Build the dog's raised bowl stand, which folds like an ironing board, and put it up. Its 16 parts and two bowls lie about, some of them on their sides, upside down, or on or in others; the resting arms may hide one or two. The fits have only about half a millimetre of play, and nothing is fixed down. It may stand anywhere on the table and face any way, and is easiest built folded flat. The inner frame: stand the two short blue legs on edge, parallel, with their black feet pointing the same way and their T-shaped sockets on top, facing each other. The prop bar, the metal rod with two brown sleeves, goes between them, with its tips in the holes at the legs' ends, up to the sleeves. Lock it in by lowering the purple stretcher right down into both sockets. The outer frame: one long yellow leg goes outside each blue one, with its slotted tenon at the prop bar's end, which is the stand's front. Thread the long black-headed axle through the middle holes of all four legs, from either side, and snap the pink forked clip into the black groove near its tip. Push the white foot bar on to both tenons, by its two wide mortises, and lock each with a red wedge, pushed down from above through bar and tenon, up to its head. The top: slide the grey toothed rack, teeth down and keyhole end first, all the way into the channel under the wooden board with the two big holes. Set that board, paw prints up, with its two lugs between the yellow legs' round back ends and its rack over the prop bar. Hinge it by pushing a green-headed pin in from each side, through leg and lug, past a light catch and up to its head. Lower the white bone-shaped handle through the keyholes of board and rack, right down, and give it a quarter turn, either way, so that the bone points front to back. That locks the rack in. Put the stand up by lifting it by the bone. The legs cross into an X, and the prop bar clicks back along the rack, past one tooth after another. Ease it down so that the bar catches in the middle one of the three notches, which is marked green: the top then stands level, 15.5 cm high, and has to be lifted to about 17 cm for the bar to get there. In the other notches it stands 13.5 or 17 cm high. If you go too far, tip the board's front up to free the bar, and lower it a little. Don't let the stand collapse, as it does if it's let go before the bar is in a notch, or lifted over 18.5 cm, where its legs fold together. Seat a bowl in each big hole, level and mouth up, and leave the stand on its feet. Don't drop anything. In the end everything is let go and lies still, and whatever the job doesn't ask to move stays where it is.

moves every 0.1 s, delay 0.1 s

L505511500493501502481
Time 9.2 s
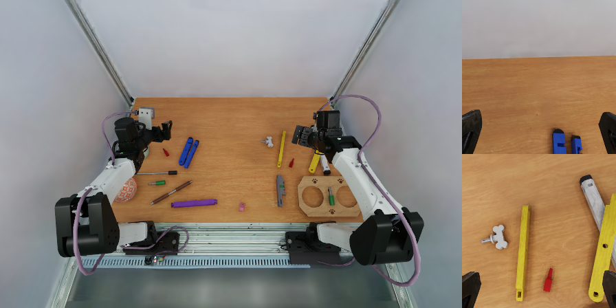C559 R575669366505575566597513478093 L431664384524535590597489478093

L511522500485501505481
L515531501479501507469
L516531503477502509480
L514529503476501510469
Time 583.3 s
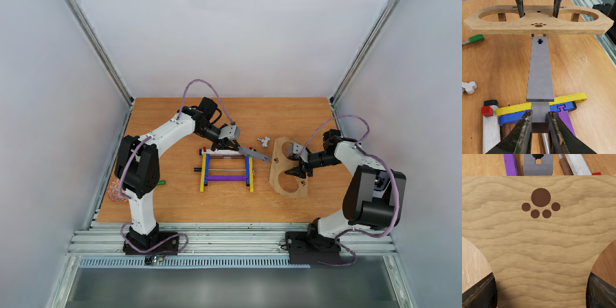C559 R556690344427567516524504597061 L510674356580555478475497403013

hold
hold
hold
L501500501
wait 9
L502501500
L503502499
L504502499
L504503499
L505503499
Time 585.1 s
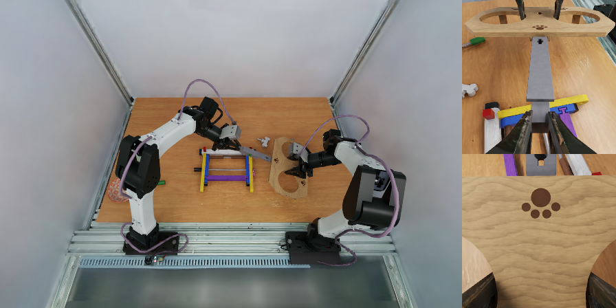C559 R557690344428567515524504597061 L511675356581555478476497403014

L506504499
L505503498
L503502499
hold
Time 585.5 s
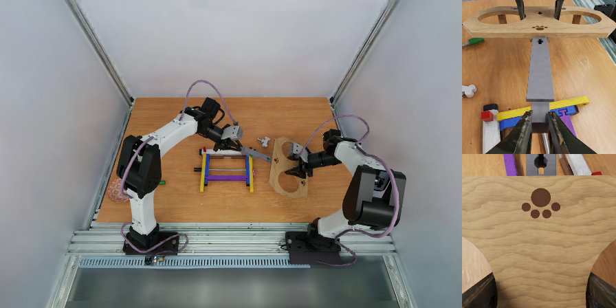C559 R557690344428567515524504597061 L512675356580555478475497403014

hold
hold
L508504498
L517507496
L524509494
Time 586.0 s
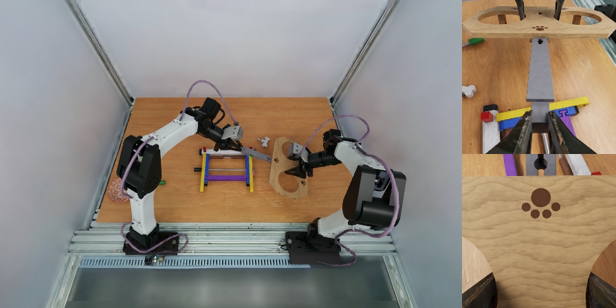C559 R557690344428567516524503597061 L514675355580556478476497403014

L527511493
L527512493
L526513493
L526513493
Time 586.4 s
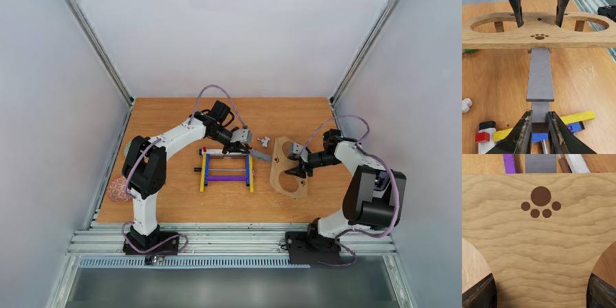C559 R557690344428567516524504597061 L523678353580556478475498403013

L525513493
L525513493
L525512493
L518509496
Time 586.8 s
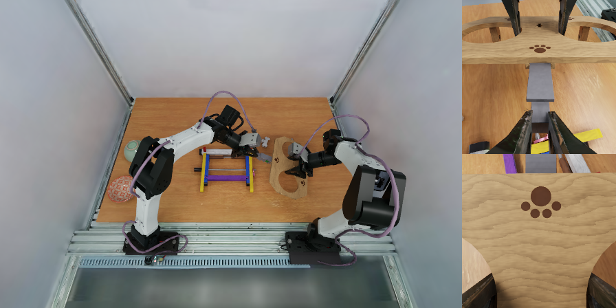C559 R557690344428567515524504597061 L531681351580556478475498403014

L517508496
L515507497
L515507497
L511505498
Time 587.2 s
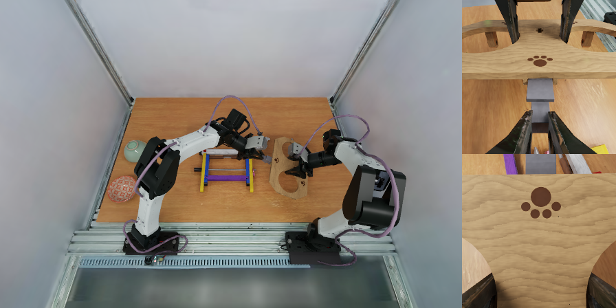C559 R557690343428567515524504597061 L535683350580555478475497403013

L510504498
L509503499
L510504499
L510504499
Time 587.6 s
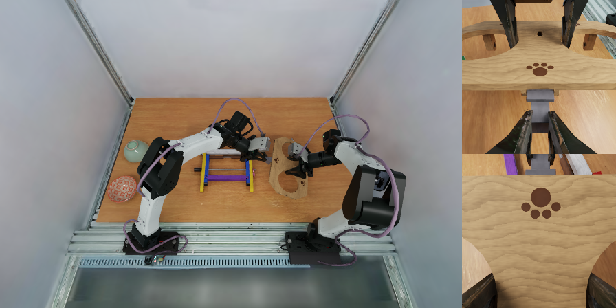C559 R557690343428567515524504597061 L538684349581555478475497403013

L510503499
L509503499
L506502499
L506502499
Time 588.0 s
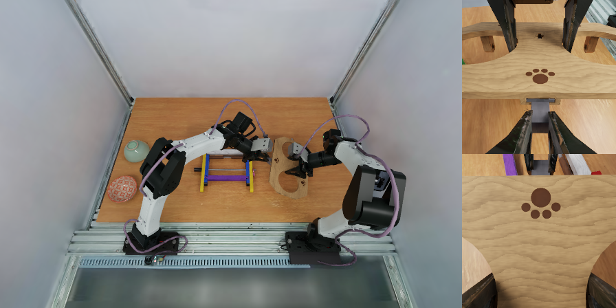C559 R557690344428568516524504597061 L540685349581555478476496403014

L506502499
L505502499
L505502499
L505502498
R499499499 L505502499
R498499498 L505502499
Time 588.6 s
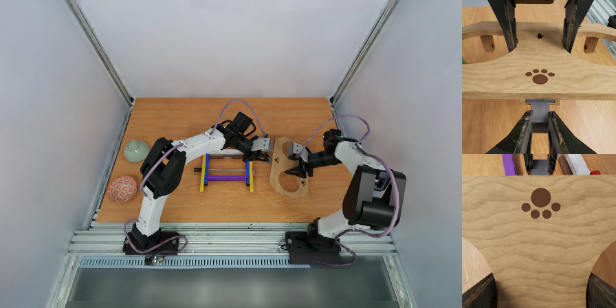C559 R557690344428568516524503597061 L540685349581555478476496403014

R498499498 L504502499
R497499498 L503501499
R497499498 L503501498
R497499498 L503501498
R497499498 L503501498501500500521
R497498498 L503501498501500500521
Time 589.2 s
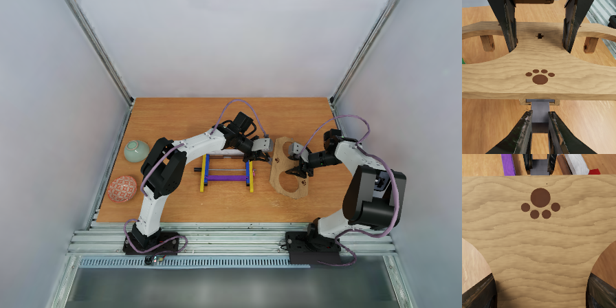C559 R557691344428568516525503597061 L540685349581555478476497403015

R497499498 L503501498500500500519
R498500498 L497501503
R497499498 L497500503
R497499498 L497501503
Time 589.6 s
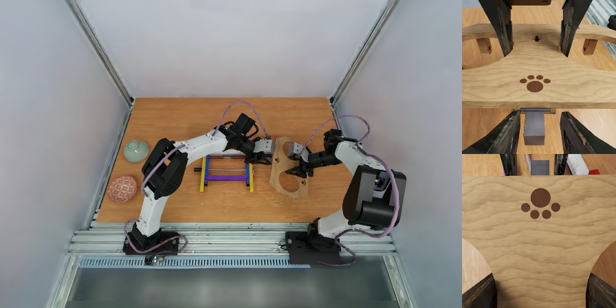C559 R557691344428568516525503597060 L542685347580555478475497403033

R497499498 L486497506
R497499498 L476494509
R497499499 L464492509499499500505
L452490509499499500505
R504502500 L452491506494494504508
R505503500 L460488504490490506506
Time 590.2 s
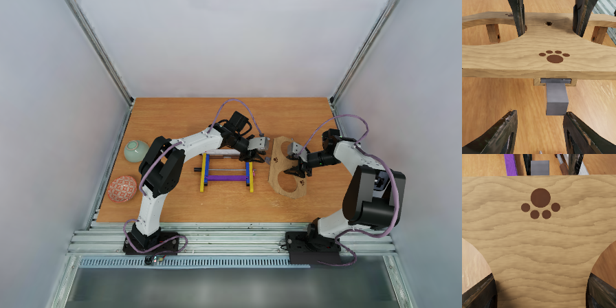C559 R555690344426566515523503597060 L533688353580557480480494402040

R505503500 L468487502487486507508
R504503500 L470492502484483510505
R504503500 L467499504483480512500
R504502500 L465501507482477513500
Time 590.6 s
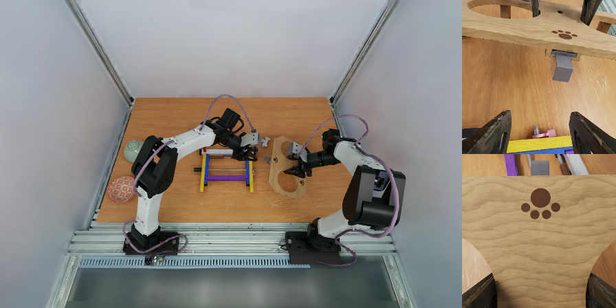C559 R555690344426566515523503597060 L528686355579559483490485402047

R503502500 L463502507482476513500
R503502500 L463501506482475513500
R503502500 L463500505483475513500
R503502500 L463501505483475512500
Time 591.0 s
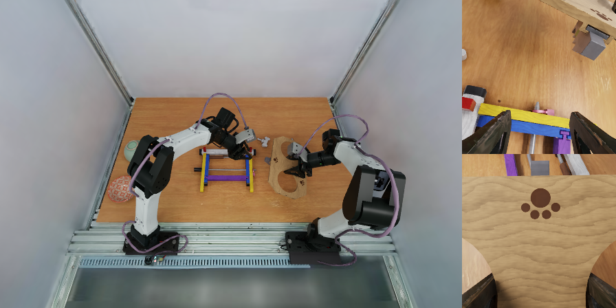C559 R556690344426566515523503597060 L521690358575566489512470406047

R502501500 L462501504483475512500
L461502503483474512500
L460502502484474512500
L460501501484474512500
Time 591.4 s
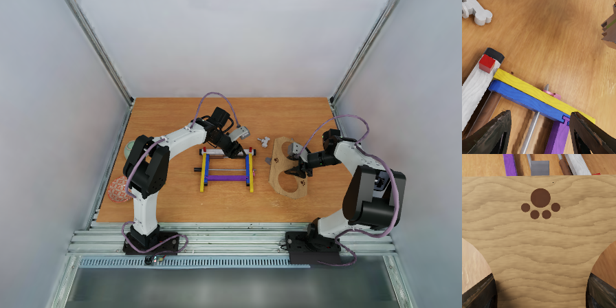C559 R556690344427567516524503597060 L514692360569572494536459416047

L460500500485473512500
L460501500485473511500
L459502498485473511500
L459502497485472511500
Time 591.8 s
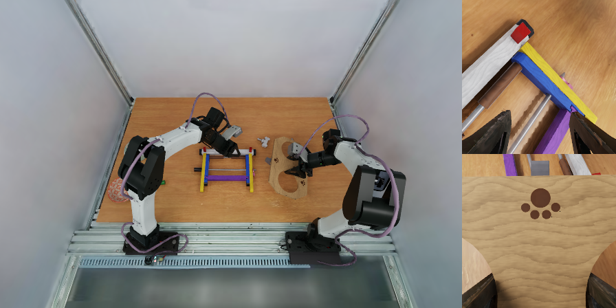C559 R556690344427567516524503597060 L505695362562578500560452435047

L459502497486472511500
L458501495486472511500
L458501495487472511500
L457501494487472511500
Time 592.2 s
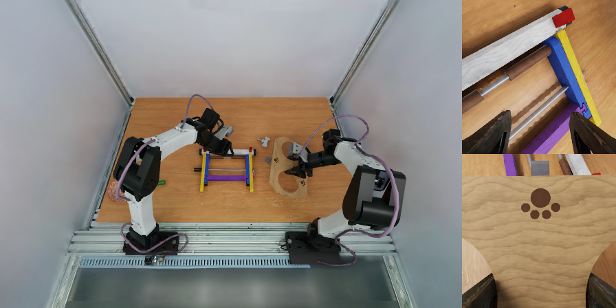C559 R556690344427567516524503597060 L498697363555583503575452455047

R488499501499507499490 L457502493487471511500
R477497502498515497490 L456502492487471511500
R467496503498522495490 L456501491488471511500
R463490510500526495490 L455501490488471511500
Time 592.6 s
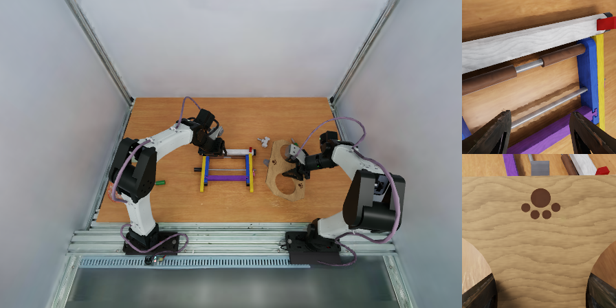C559 R551692340430570517530508595060 L489699363546589507588456484047

R467489519501530495490 L455501488488470511500
R470491523500534495490 L455501487489470511500
R470492525500535495490 L455501486489470511500
R470490526501536495490 L455501485490470511500
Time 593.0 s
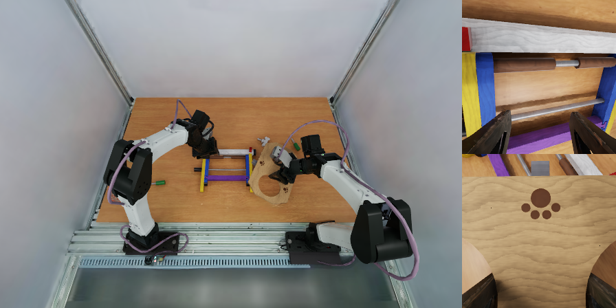C559 R539692339441576526550508586060 L480701362537593509592462511047

R470488528503537496490 L455501484490470511500
R471486529504538496490 L454501483490470511500
R470483530505539496490 L454500482491470512500
R469480533507540497490 L454500481491469512500
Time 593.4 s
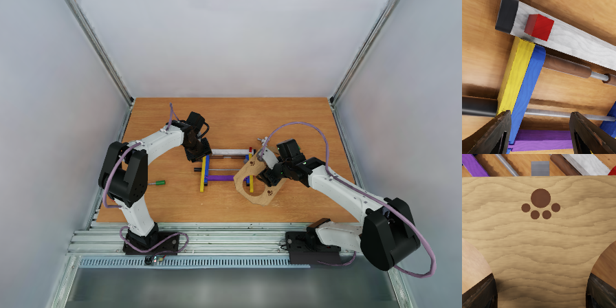C559 R529694337457584533570507571060 L472702360527596510588471538047

R466475536508540498490 L454500479491469512500
R466474534509539498490 L454500478492469512500
R466475531508539498490 L453500477492469512500
R468478527508538497490 L453499476492469513500
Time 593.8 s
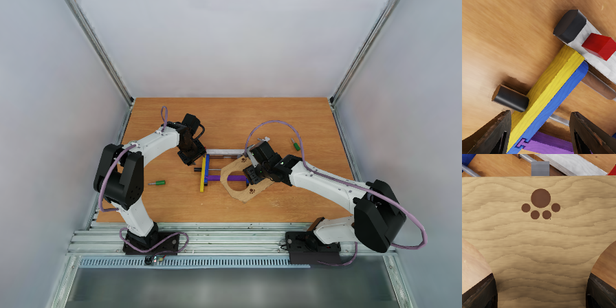C559 R518693341475587542587501550060 L463703358518598510577480561047

R469480523507538497490 L453499475493469513500
R470482521507537496490 L453499474493469513500
R471484519507537496490 L453499472493469514500
R472487517507536495490 L453497471494469514500
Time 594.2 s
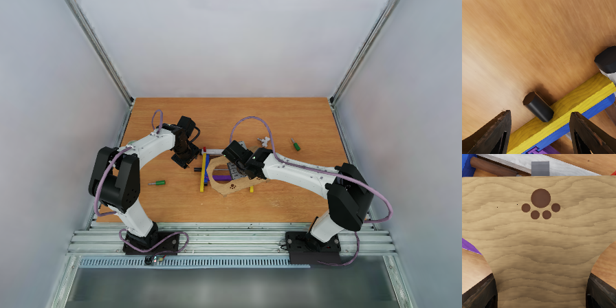C559 R506692344492589545597496524060 L455704355508599509558488580047

R477501514508529496490 L456497471494471514500
R482513513509521497490 L457497470495472513500
R489517511509514497490 L461497472495476512500
R493507513510510498490 L460497470495475513500
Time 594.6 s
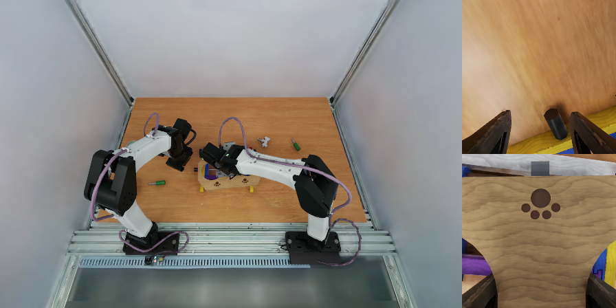C559 R499697345505590543600492506060 L448704351499600508540493591047

R493494515512507500490 L459496468495474514500
R492483516513505502490 L464496471495480512500
R492480516513504502490 L464496470495480512500
R491481516513503502490 L465495471496481512500
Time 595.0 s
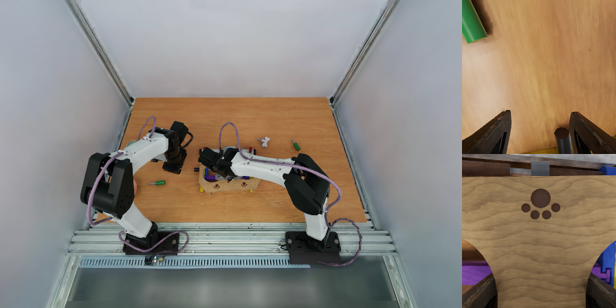C559 R500702344509591541599489501060 L443704348492599506521496598047

R491481516513503502490 L466496470495481512500
R492483515512502501490 L470495473495485511500
R495486513510502501490 L472495474496487511500
R499491510507502500490 L473496474496488510500
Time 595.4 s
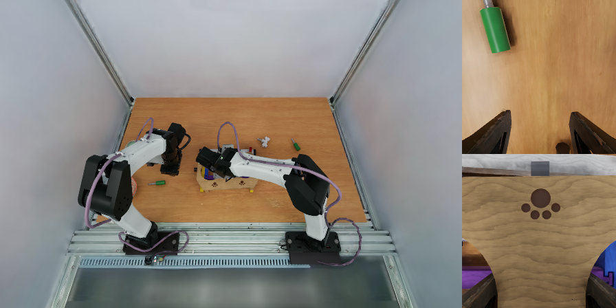C559 R497698346508588548600491500060 L438703345486599504506497600047

R502496507504502499490 L472496473495489510500
R502498504 L472495473495489510500
R501499502 L473495474495489510500
L473495473495489510500
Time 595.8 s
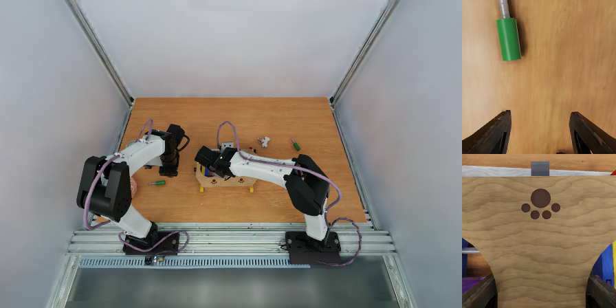C559 R497696348509585551600491498060 L436703344482598503497496600047

R501502499 L476495474495491509500
R501502499 L477495476495494509500
R501502499 L480495477495496508500
R501502499 L481495478495497507500
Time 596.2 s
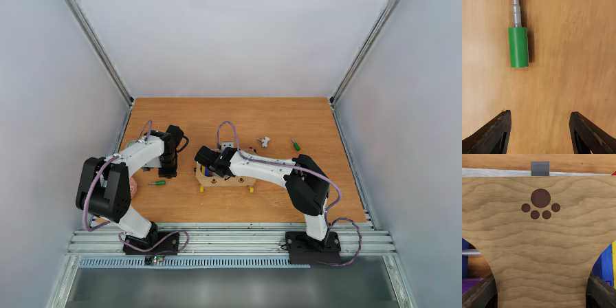C559 R497696348509585551600491497060 L434703343480598502492496600047

R501502499 L481496478495498507500
R501502499 L481496479494498507500
R501502499 L484496481494498506500
R501502499 L489497487495499504500
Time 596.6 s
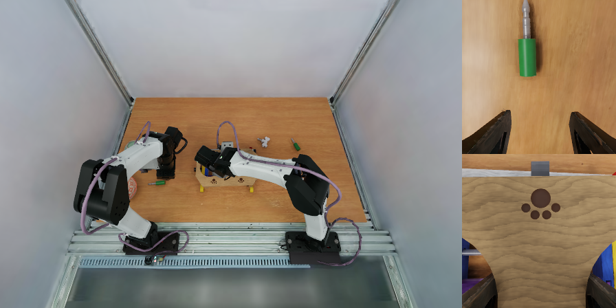C559 R497696348509585551600491497060 L432702340477597501490497600047

R502502499 L494499491497500503500
R502502499 L497500495
R501501499
hold
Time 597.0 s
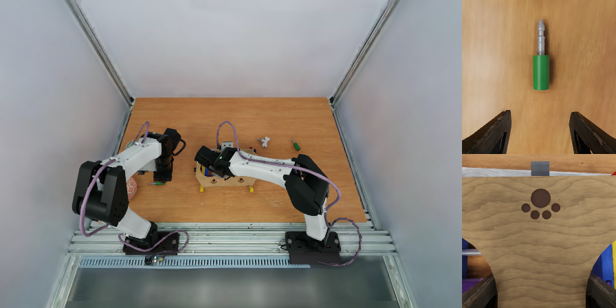C559 R497697348509585551600491497060 L429702337474596497490500599047

L502500502
L502500502
L502500502
L502500502
L502500502
L502500502
L502500502
L502500502
L501500502
hold
L501500502
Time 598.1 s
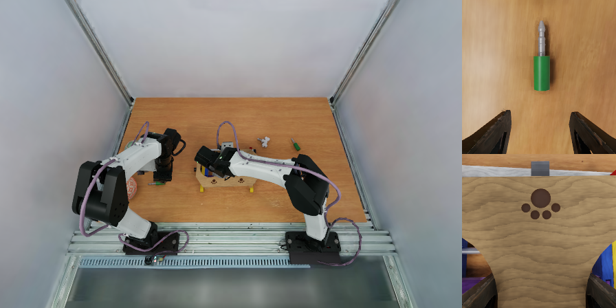C559 R497697348509586551600491498060 L429702337474596497490500599047

L502500502
L501500502
hold
R500504500
R500508500
R501511500
R501514500
R501517500501500500490
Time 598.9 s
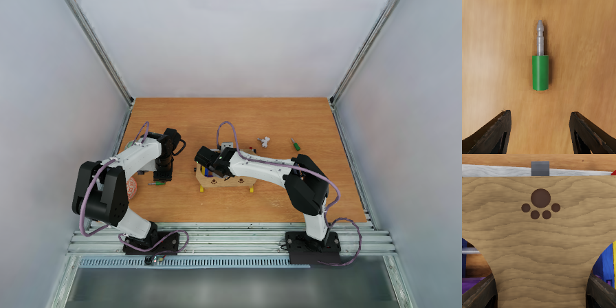C559 R497697348509586551600491498060 L429702337474596498490500599047

R502520500
R500517499
R497513500
R494508500
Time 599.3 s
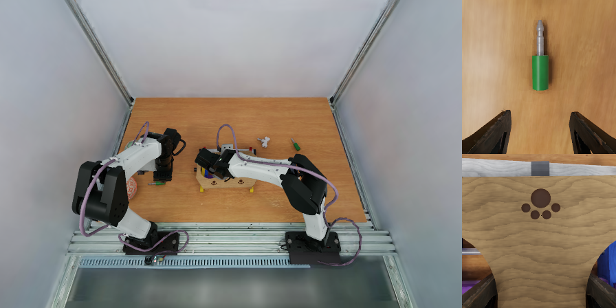C559 R497701348510586550599490498060 L429702337474596498490500599047

R492505501
R489502501
R487499501502500502490
R489497500503500503490
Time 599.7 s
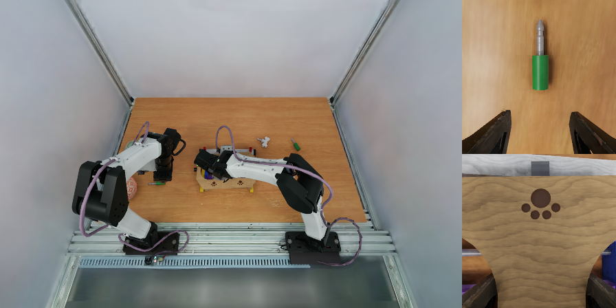C559 R496703348511586550599489498060 L429702337474596498490500599047

R492497499
R496499500502501504490
R498501502502501505490
R498502502502501507490
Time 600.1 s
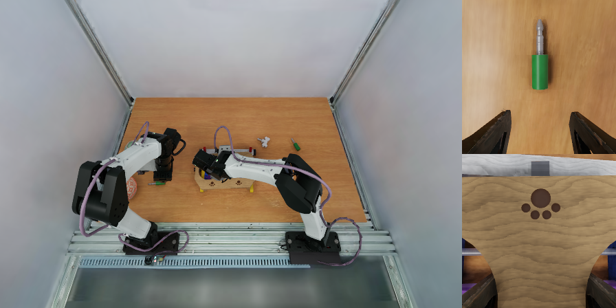C559 R495703348509586550599490498060 L429702337474597498490500599047

R500504501502501509490
R500504500501501510490
R499500501502501511490
R499494504503501511490
